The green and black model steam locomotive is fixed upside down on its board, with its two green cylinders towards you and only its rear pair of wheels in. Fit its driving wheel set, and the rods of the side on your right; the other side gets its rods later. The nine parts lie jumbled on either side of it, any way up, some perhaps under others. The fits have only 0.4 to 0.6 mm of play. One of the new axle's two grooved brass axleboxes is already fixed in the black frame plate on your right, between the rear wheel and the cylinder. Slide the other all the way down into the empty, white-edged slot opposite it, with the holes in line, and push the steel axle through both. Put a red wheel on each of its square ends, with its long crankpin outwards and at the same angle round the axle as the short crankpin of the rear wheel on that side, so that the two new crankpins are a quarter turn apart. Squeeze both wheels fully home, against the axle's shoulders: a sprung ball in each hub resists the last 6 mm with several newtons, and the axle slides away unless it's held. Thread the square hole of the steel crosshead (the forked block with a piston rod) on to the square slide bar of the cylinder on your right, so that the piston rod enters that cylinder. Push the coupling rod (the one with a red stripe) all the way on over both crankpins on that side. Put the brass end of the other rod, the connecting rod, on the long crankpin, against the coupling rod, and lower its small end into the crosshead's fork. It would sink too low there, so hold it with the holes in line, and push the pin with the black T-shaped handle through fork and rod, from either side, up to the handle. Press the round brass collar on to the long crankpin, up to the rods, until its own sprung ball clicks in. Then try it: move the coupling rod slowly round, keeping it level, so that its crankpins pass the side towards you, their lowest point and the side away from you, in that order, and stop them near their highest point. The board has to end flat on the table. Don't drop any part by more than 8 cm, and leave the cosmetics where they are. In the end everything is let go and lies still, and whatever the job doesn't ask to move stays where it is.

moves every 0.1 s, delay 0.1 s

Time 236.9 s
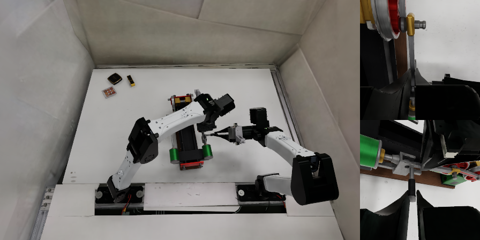C559 R534705352403526504490448585011 L522704359495591541599500514006

R498501493498497503490
R497501493497497503490
R498501493497497503490
R497501493497497503490
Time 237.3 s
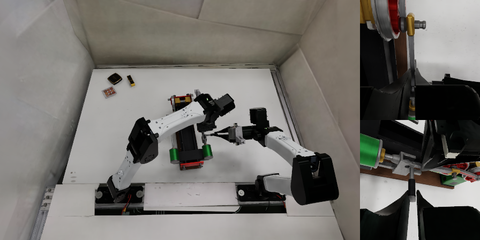C559 R534705352403526504489448584011 L522704359495591541599500514006

R498501493497497503490
R498500494497497502490
R500500500500500500490
hold
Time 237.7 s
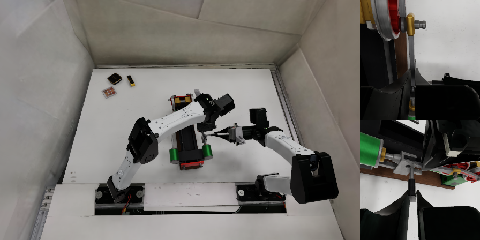C559 R534705352403525503489448585011 L522704359495591541599500514006

hold
hold
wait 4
R502498499
R505497498500499501490
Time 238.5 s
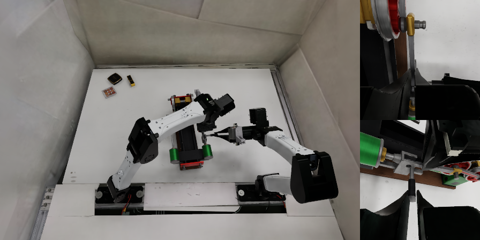C559 R534705352403525503489448585011 L522704359495591541599500514006

R504497496500498501490
R503496495499497502490
R502496497
R502497498
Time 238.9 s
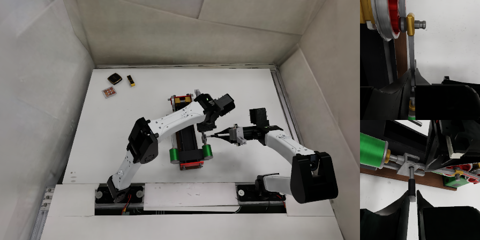C559 R534705351403525501487449585011 L522704359495591541599500514006

R502499500
R502499501
R502499501
R502499501
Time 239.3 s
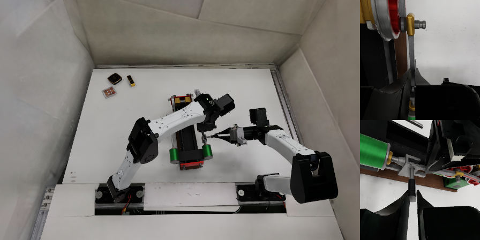C559 R535704350403524500487449585011 L522704359495591541599500514006

R502499501
R501499502
R501500502
R501501502
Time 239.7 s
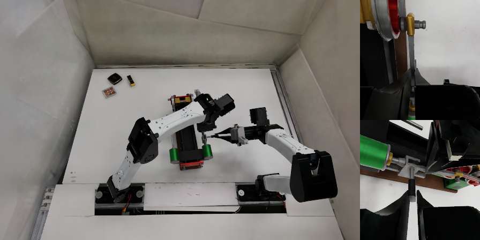C559 R535704350403523499487449585011 L522704359495591541599500514006

R501501502
R501501502
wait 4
R502501501
R503501501
R502502501
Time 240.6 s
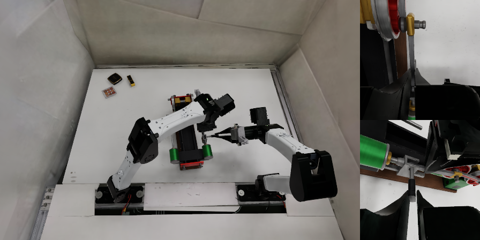C559 R535704350403523499487449585011 L522704359495591541599500514006

R500503499
R499503498
R499503498
R499503498
R499502498
R499502498
R499503498
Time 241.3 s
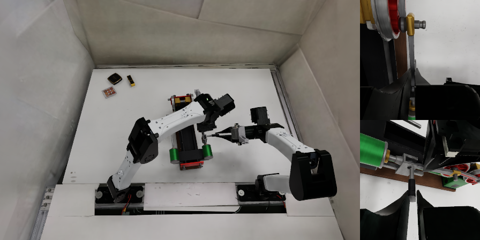C559 R535704351403523500488448585011 L522704359495591541599500514006

R500503499
R500503498
R500503498
R500502498
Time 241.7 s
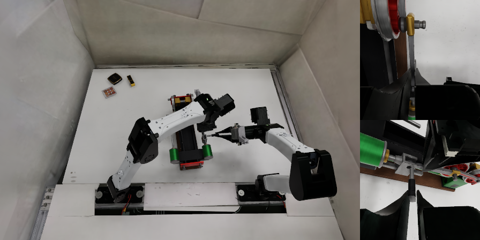C559 R535704351403523500488448585011 L522704359495591541599500514006

R500501498
hold
hold
hold
hold
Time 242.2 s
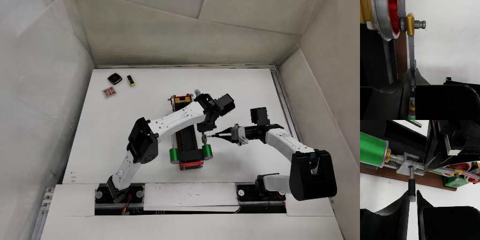C559 R536704351403523500488449585011 L522704359495591541599500514006

hold
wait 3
R498501500
R498501500
hold
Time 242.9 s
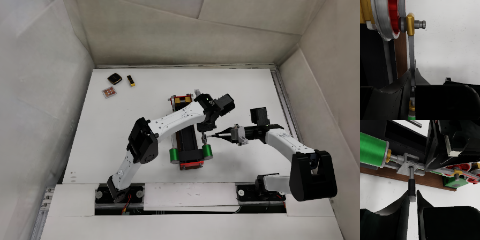C559 R535705350403524500488449585011 L522704359495591541599500514006

R500499502
R494498502
R492498501
R491498501
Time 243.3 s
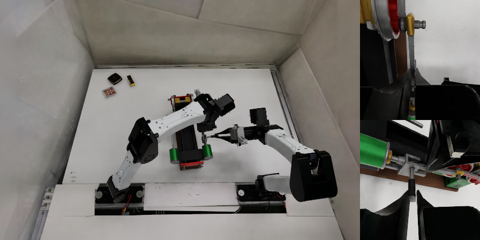C559 R534705350403524500487449585011 L522704359495591541599500513006

R495499501
R497499502
R498499503
R498499503
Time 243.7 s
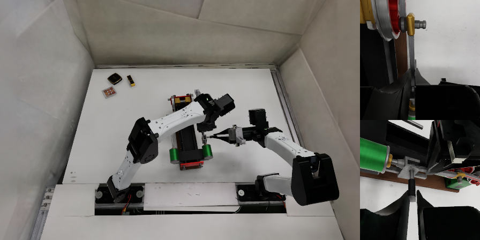C559 R533705350403524501488451586011 L522704359495591541599500513006

R499499503
R499499503
R500499503
R500498503
R501498503
R500499503
R501499503
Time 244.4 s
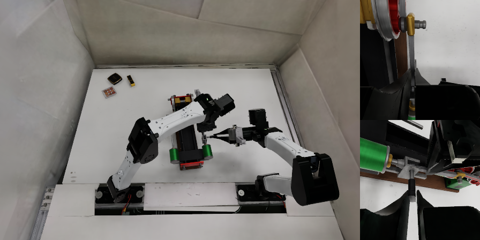C559 R533705350403524500488450586011 L522704359495591541599500513006

R501499503
R501499503
R500500500
hold
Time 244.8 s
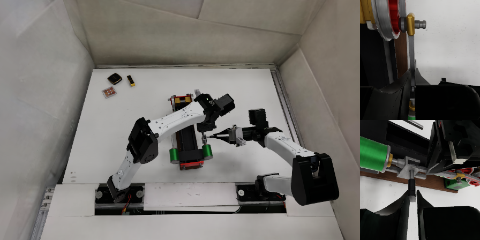C559 R533705350403524500487449585011 L522704359495591541599500513006

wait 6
R502500501 L500499501
R504499501499501500490 L500498501501500499500
R503499502
R502499503
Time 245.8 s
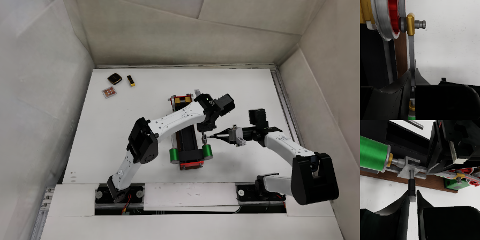C559 R534705350403524500488449585011 L522704360495591541599500513006

R501499504
R501499506 L499498500
R501499505
R501499505
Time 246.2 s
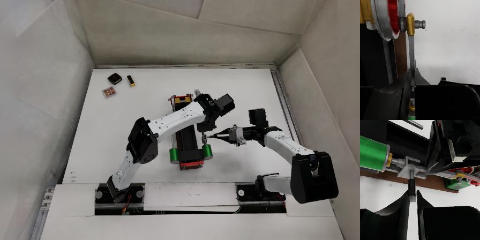C559 R534705350403523500488450586011 L522704359495591541599499513006

R501498503
R502499503
R502499502
R502499502
R502499502
R502499502
R502499502
R501498502
R501499502
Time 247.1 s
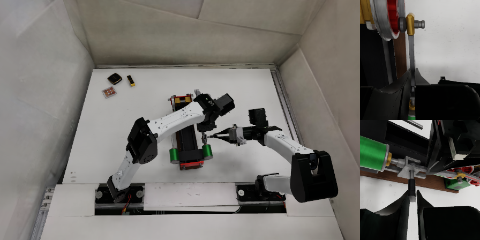C559 R534705350403523500488450586011 L522704360496591541599499513006

R501499502
R501499502
hold
hold
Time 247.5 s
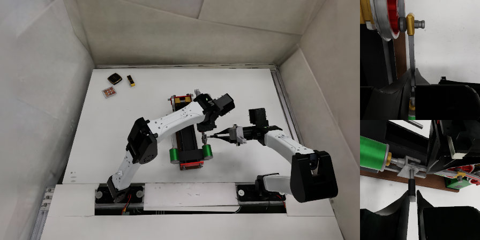C559 R534705350403524500488451586011 L522704360496591541599499513006

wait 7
R501500501
R501500500502501501490 L499499499
R501500501 L500499499
R500501501
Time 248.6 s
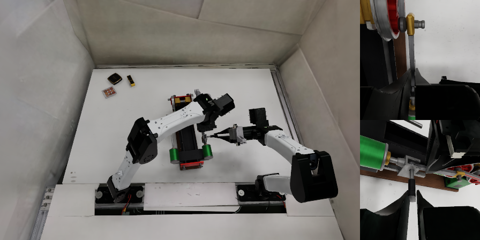C559 R534705351403524501488450586011 L522704360496591541599499513006

R499502500
hold
R499502499
R499502498
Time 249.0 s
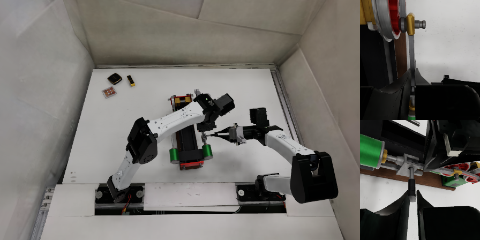C559 R534705352403525502489448585011 L522703360495591542599499513006

R499502498
R498503495497499502490
R498504494496499502490
R498504493496499502490
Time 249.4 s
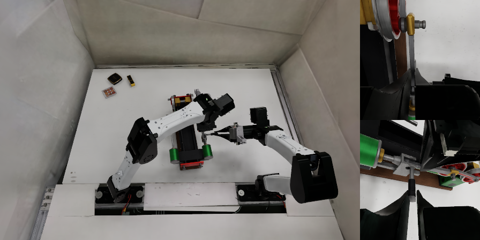C559 R534704353403524503489446584011 L522703360495591542599499513006

R499504492495498501490
R499504493496498501490
R498502494497498501490
R498501495497498501490
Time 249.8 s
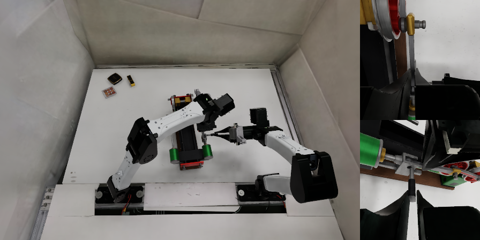C559 R535705352403524503489448585011 L522703360495591542599499513006

R498500495498498502490
R498500495
R498499496
R499499497
